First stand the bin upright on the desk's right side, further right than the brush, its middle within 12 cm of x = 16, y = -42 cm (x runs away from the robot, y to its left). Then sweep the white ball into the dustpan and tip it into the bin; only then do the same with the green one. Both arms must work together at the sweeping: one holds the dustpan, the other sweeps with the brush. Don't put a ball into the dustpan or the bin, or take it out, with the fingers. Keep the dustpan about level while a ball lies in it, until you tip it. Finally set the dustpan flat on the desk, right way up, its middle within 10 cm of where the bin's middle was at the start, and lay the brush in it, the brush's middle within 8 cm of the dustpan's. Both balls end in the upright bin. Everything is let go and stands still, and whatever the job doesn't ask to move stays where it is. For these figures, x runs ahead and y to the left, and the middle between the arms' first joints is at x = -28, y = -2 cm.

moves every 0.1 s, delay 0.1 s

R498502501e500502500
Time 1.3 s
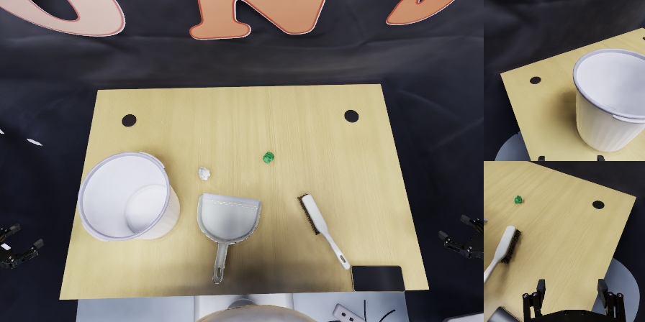C570 R631680271459557571586498551070e612652160 L365677265539558572588499453069e387645155

R491509502500499501500e499507501
R481518505499497503500e498514503
R470525509499495505500e498521506
R459528513500492505500e497528510
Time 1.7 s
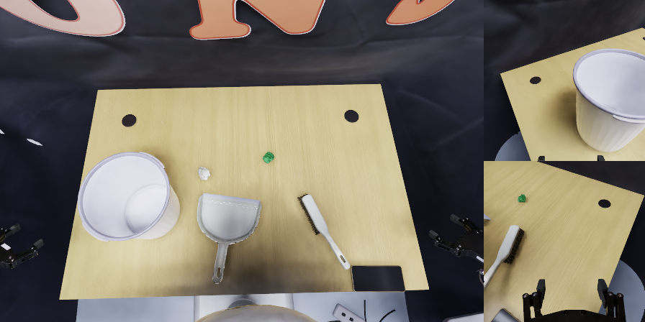C570 R624687273455557568584502554070e611656162 L365677265539558572588499453069e387645155

R448529517500490505500e495532513
R437526521501489506500e494535517
R428522524503487506500e493537521
R421515526505484505500e492538526
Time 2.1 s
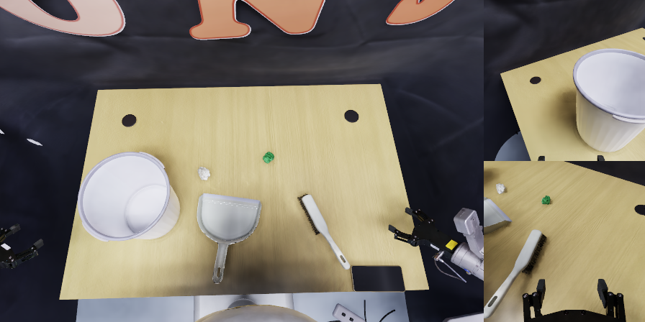C570 R600699280441554560574507567070e609669168 L365677265539558572588499453069e387645155

R415507526506482504500e492536531
R412498524507482503500e492534534
R412491520508482502500e491530536
R415484515510481501500e491526537
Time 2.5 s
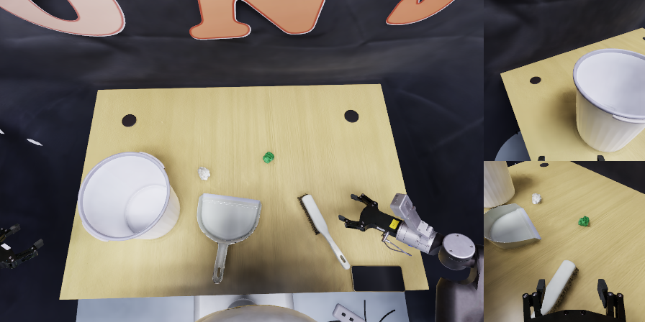C570 R565701289425547547554504584070e606682181 L365677265539558572588499453069e387645155

R421479510511482500500e491522537
R429478506511484499500e492518535
R439478502510486499500e493513532
R452480499508489499500e494509527
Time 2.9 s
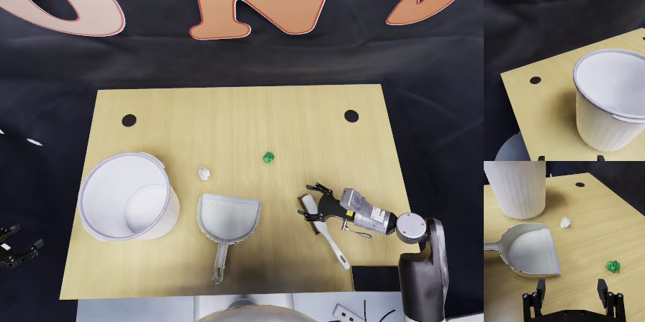C570 R539695292417543535536492593070e604689192 L365677265539558572588499453069e387645155

R465485499506492499500e495506520
R479490499504495500500e497504513
R492495500502498500500e498502505
R498499500
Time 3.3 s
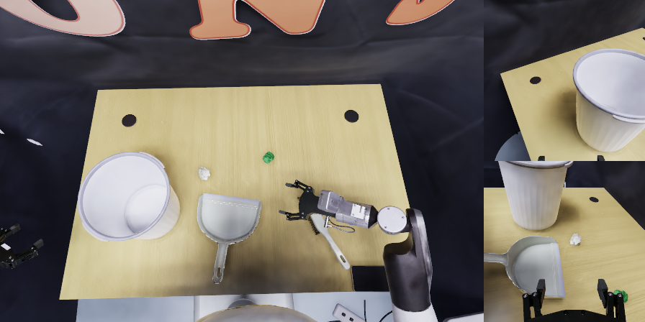C570 R527690291414542530526485595070e602692200 L365677265539558572588499453069e387645155

hold
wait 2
R496499500500499501500e498501502
R489497502501498502500e495504508
R479495506501496504500e490508517
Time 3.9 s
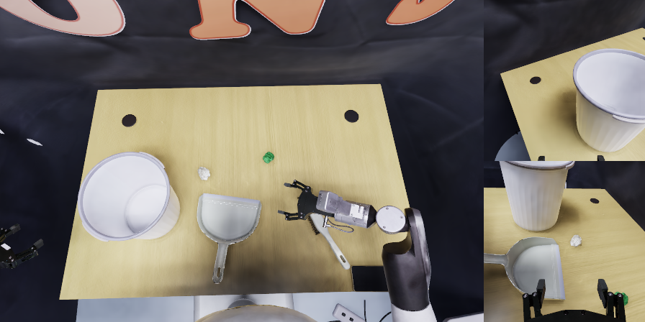C570 R525690291414541529525485596070e601692201 L365677265539558572588499453069e387645155

R467491509501494506500e485510526
R455487509502491507500e481511534
R445483507504488506500e477510542
R436479504505486505500e473507549
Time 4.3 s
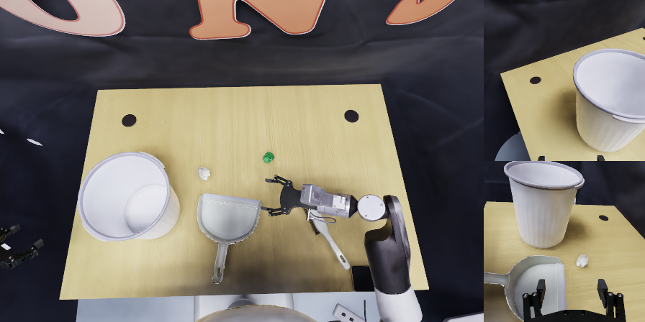C570 R510687294408534520516485597070e595696212 L365677265539558572588499453069e387645155

R428475499506483504500e470502554
R424474492507481502500e468495558
R423474484509480499500e466488558
R425477477511480496500e466481557
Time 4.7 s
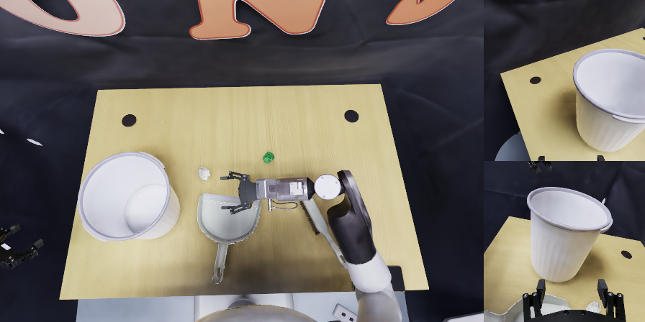C570 R481679291405530500492477597070e583695233 L365677265539558572588499453069e387645155

R430483472512480493500e466474555
R438490470513481491500e467469550
R447497471514483489500e469465544
R457503474515486488500e472464537
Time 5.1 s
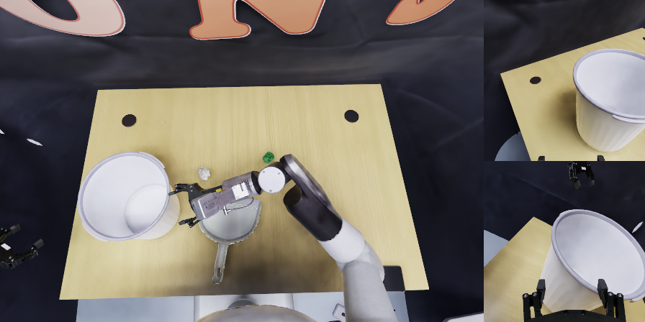C570 R454674279411542480463465586070e569686253 L365677265539558572588499453069e387645155

R466506479514488489500e476466530
R476508485511491490500e480471523
R484508491509494492500e485477515
R491505495506496495500e492486509
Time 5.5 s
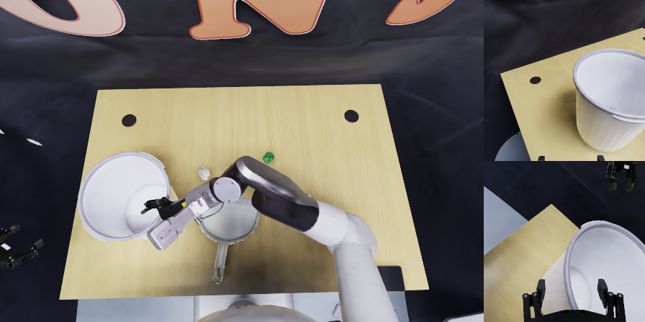C570 R441677271423558475445458572070e560674265 L365677265539558572588499453069e387645155

R497502499502499498500e497494504
hold
hold
hold
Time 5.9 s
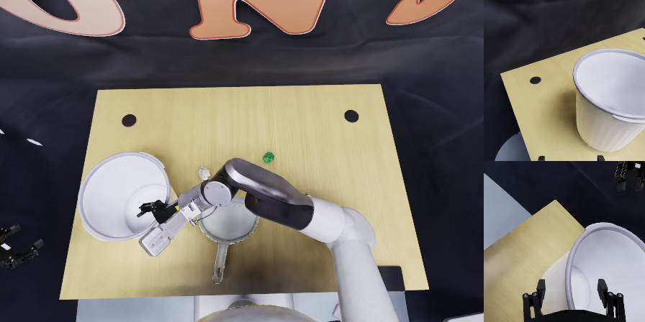C570 R440678270425561476442457569070e558671267 L365677265539558572588499453069e387645155

hold
R497503500500500500488
R494506500500500500488
R492507498500499500492
R493506498e503487507
R493505498e505484508
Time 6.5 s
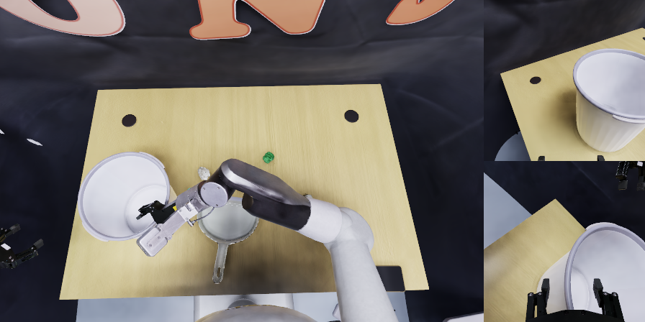C570 R437680269425561475442457569059e557670267 L365677265539558572588499453069e387645155

R497506503
R496505500
R495504499
R495503499e501492504
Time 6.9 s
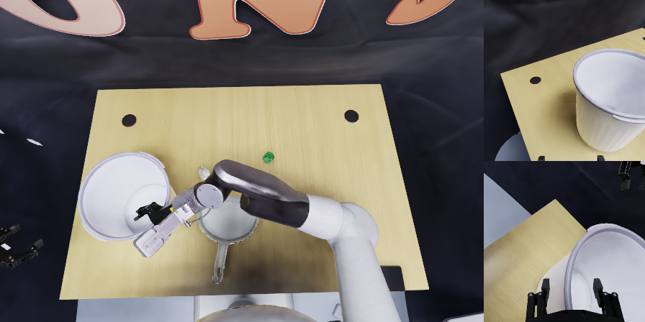C570 R436682269425562475442457569059e558667269 L365677265539558572588499453069e387645155

R496504499e502491504
R498504502
R497503500
R496502499
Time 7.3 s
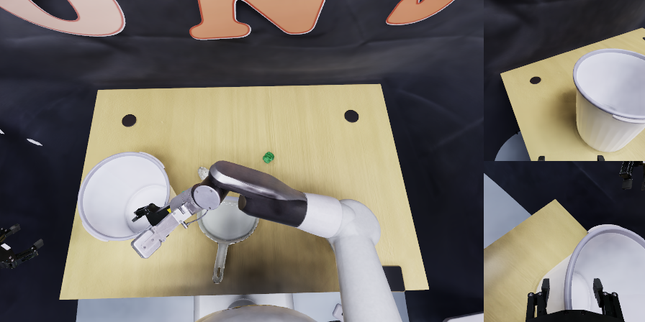C570 R434683269425561475442457569059e558665269 L365677265539558572588499453069e387645155

R495503499
R496503499e499495502
R496503499e500494502
R497503501
